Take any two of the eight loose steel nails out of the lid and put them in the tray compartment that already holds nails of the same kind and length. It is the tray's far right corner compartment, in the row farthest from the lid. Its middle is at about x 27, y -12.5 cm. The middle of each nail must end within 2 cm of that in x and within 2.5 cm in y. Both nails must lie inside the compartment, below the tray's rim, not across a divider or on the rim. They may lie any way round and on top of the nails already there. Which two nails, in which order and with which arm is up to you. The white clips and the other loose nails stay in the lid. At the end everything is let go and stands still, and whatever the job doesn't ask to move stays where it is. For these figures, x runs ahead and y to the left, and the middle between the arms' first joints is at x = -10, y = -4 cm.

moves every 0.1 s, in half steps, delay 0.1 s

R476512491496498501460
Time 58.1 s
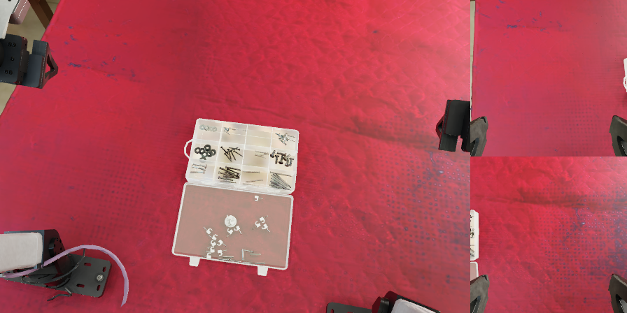C565 R588633322506588546599501486090 L416633351509588548598500482090

R449526480492498500460
R428536470488498501460
R423534465490500500460
R431534464492506500469
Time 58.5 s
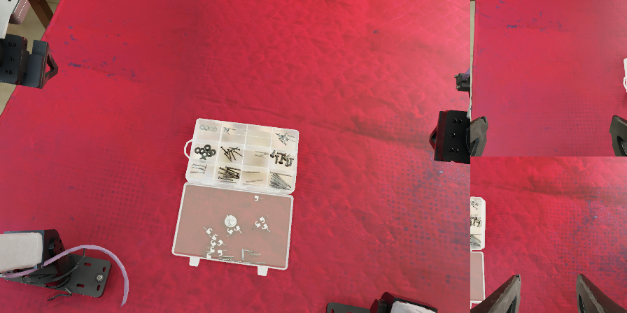C565 R579637320503591542600501491032 L416633351509588548598500482090

R455526471494510499489
R457528472494510501500
R453530473494510499500
R438538468492508500500
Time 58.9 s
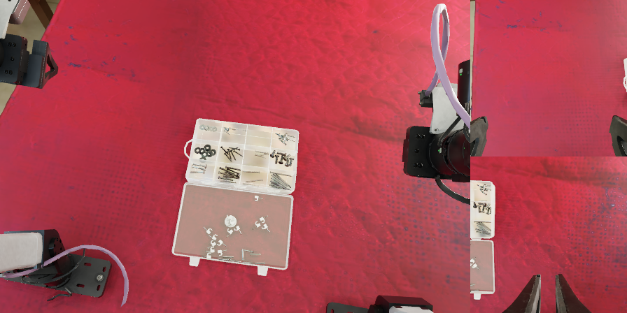C565 R568643315503593538600500492011 L416633351509588548598500482090

R454526477496508499500
R458526476496512501500
R454530475496512499500
R438536470496508499500
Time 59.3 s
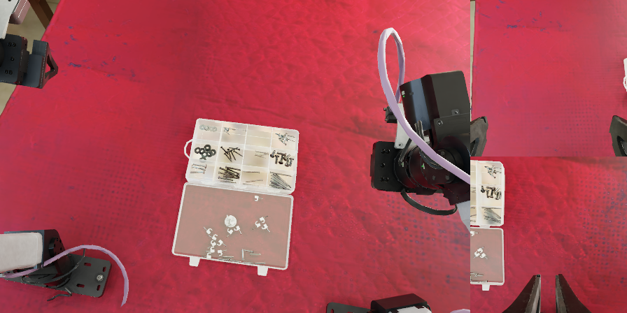C565 R558648311502594533600499494011 L416633351509588548598500482090

R457526479498510500500
R461528482498512500500
R455530483498514498500
R440540476496508499500
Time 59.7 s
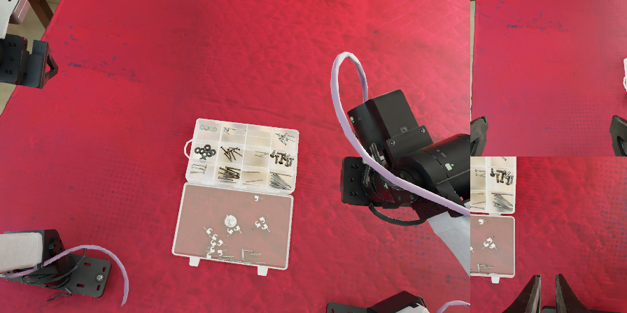C565 R549653307502595530600499495011 L416633351509588548598500482090

R455532483496510499500
R460534484496512499500
R454536483496510499500
R440546476493506497500
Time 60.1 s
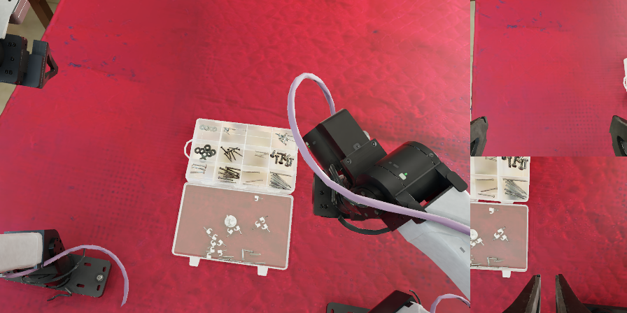C565 R539659303502596527600499496011 L416633351509588548598500482090

R456536485496508499500
R458538486496510499500
R454540483498510498500
R440550476493506497500
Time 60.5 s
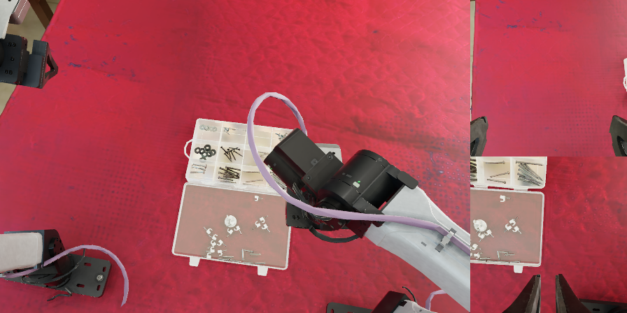C565 R532664300502597523600499496011 L416633351509588548598500482090

R455540483495506497500
R458540486496508499500
R453544481496506501500
R441556474492504500500
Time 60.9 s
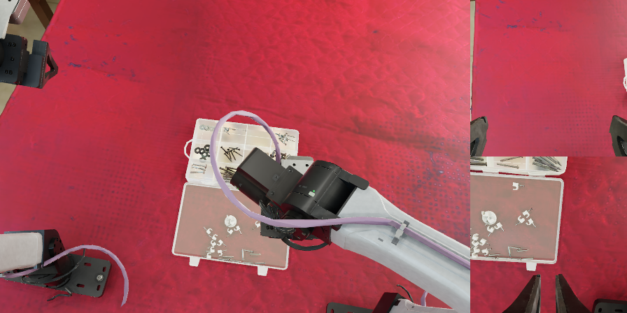C565 R523671297503598521600498496011 L416633351509588548598500482090

R457546479494504499500
R457548481492504502500
R455552479492504502500
R447566472490502500500
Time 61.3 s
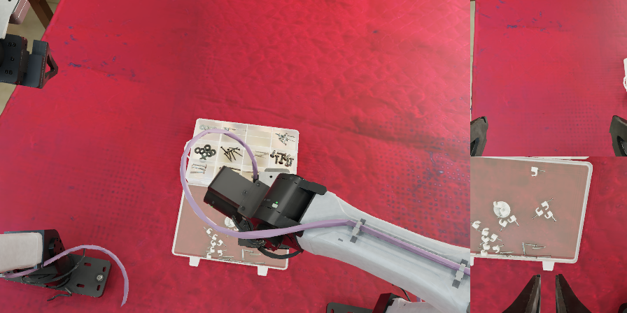C565 R514679294502598517600498496011 L416633351509588548598500482090

R461554478491502498500
R468556482492502500500
R474556485492504502500
R476562483492502500500
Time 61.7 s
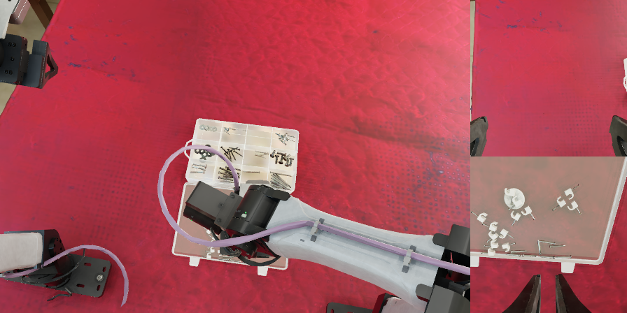C565 R507687292502599514600499497011 L416633351509588548598500482090

R478558482491500498500
R481544486
R490536490494500499500
R498534490494502499500
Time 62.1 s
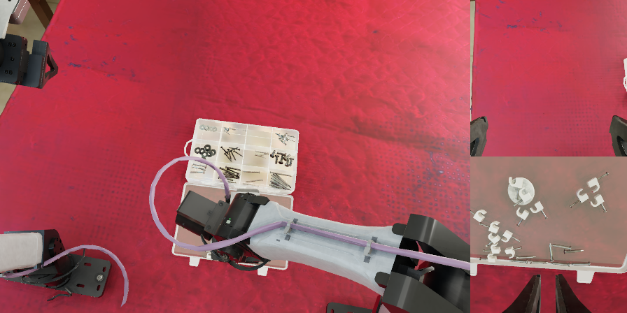C565 R503695291501599511600499497011 L416633351509588548598500482089

R504532489493500497500
R506530491493500495500
R507528492493500495500
R507526492493500495500
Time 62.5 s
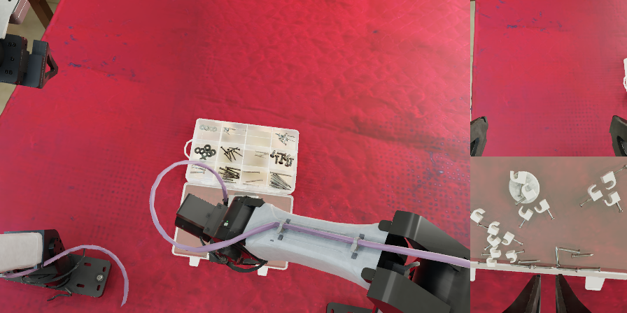C565 R502699290500600509600500498011 L416633351509588548598500482089

R509528492493500495500
R510522492495500495500
R513518493495500495500
R513512493495500495500
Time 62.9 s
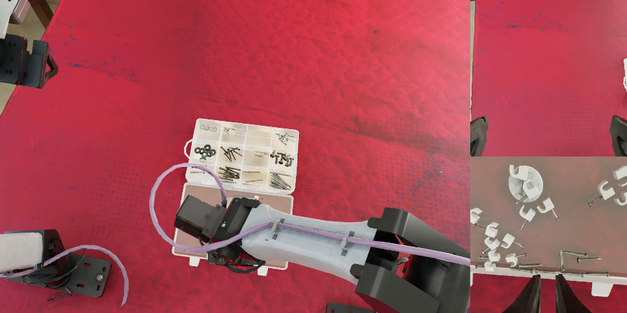C565 R502701290499600508600501498011 L416633351509588548598500482089

R513510493497500495500
R515510495496500493500
R515510495496500493500
R515510495496500493500
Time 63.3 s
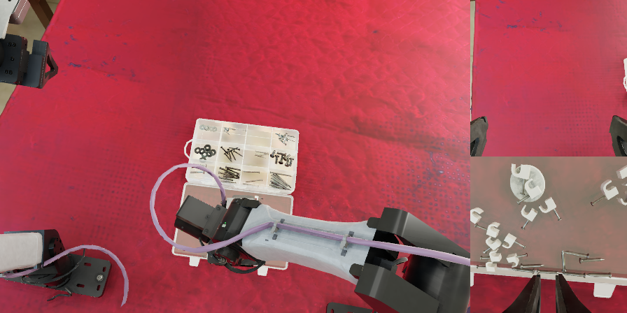C565 R501701290499600508600501498011 L416633351509588548598500482089

R515510495496500493500
R515510495496500493500
R515508495496500493500
R515508495496500493500
R513504495497500495500
R513504495497500495500
R513504495497500495500
R513504495
R513504495
R513504495
R511502496
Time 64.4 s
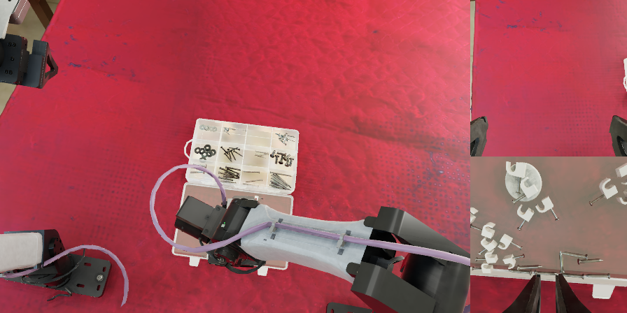C565 R502702289500600507600500498011 L416633351509588548598500482089

R507502496
R504500499
hold
hold
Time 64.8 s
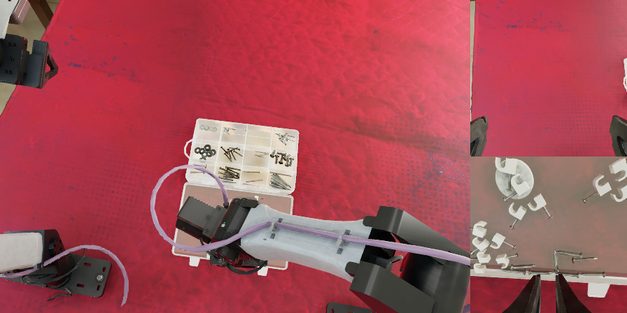C565 R503702289502600506600498498011 L416633351509588548598500482089

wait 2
R504506499
R508510500
R506512501
R501512504
R495512505
R495512505
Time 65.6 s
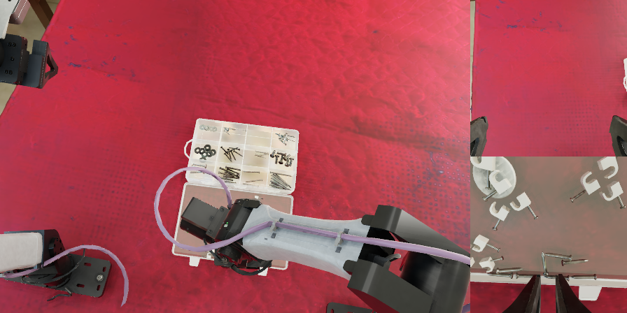C565 R505704289504600505600496498011 L416633351509588548598500482089

R493514504
R491514504
R491510504
R491506504
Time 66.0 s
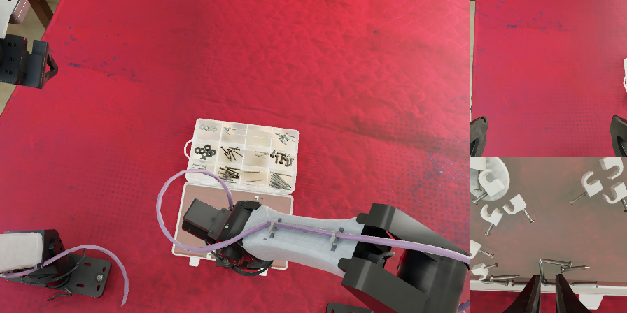C565 R506707288504600505600496498011 L416633351509588548598500482089

R491502504
R491500504
R493500504
R493500504
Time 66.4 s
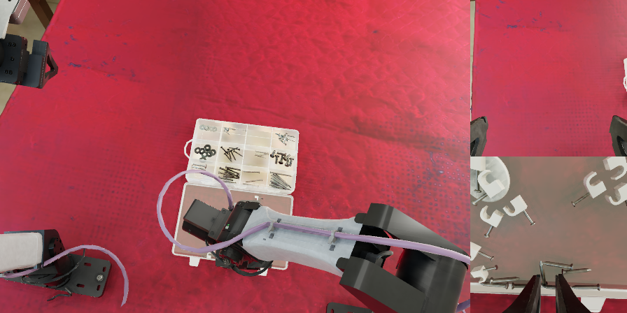C565 R505707289503600505600497498011 L416633351509588548598500482089

R493500504
R493500504
R493500504
R493500504
R493500504
R494500501
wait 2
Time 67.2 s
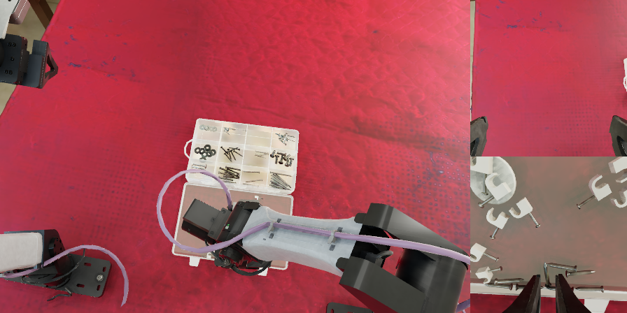C565 R505707289502600506600498498011 L416633351509588548598500482089

hold
R498504500
R498506500
R498508500
R498508500
R500506500
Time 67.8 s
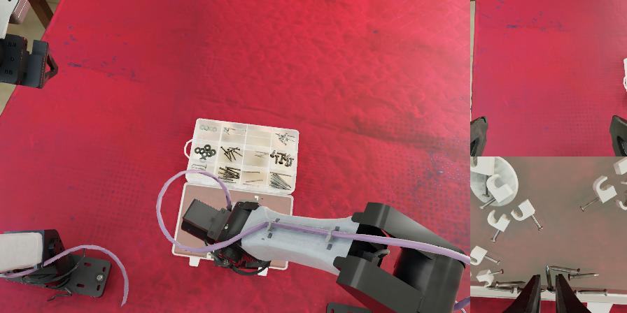C565 R504708289502600506600498498011 L416633351509588548598500482089

R500506500
R500504500
hold
hold
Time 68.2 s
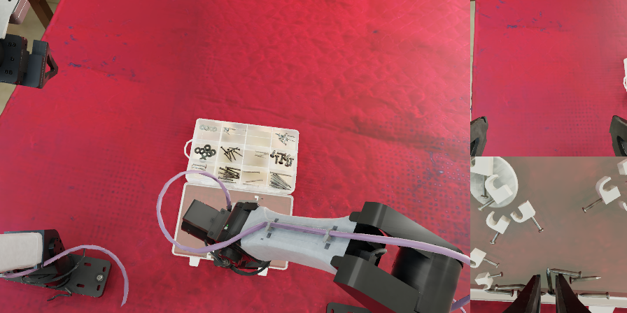C565 R504708289502600506600498498011 L416633351509588548598500482089

hold
R500502500500500500489
R500502500500500500489
R503502497
R505502497
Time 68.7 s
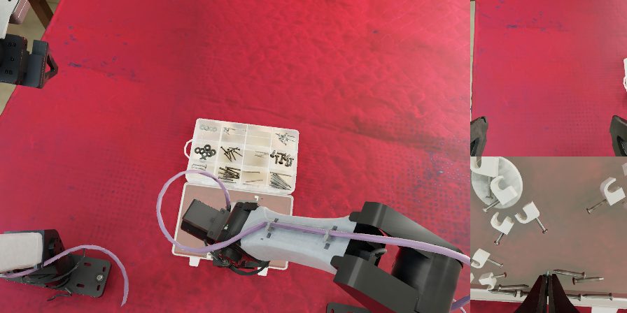C565 R504708289501600506600499498001 L416633351509588548598500482089

R505502497
R498488500502500502499
R491472504503500505499
R491448508503500505499
R494424509503500505499
R490426510503500505499
R490444510503500505499
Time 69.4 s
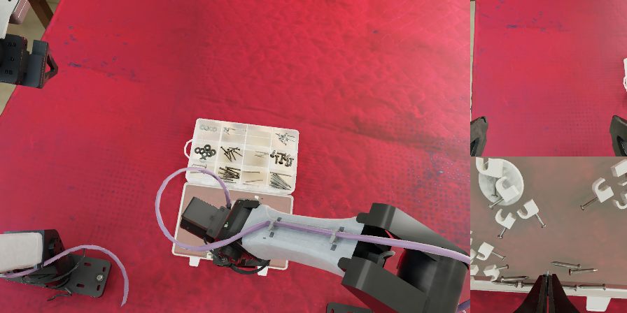C565 R503703290500600507600500497002 L416633351509588548598500482089

R499468504
R500478502
R497478503
R495478503
